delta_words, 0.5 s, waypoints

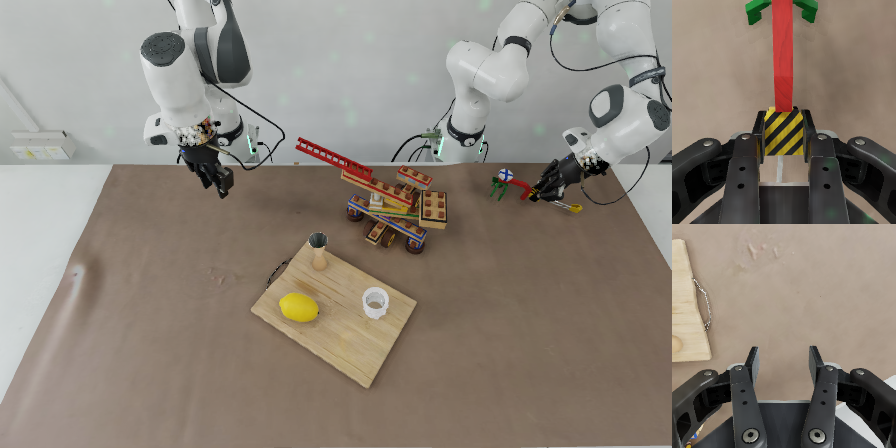R -273 679 595, 0 100 1, -81 0 59, 50. L 574 847 728, -34 93 14, 31 -2 95, 29. Camera 897, 0 81 59, 100 -1 0

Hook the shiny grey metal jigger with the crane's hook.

R right 0 tipaway 0 open 1 L left 78 up 150 near 11 tipnear 2 cw 2 tipright 4 close 28
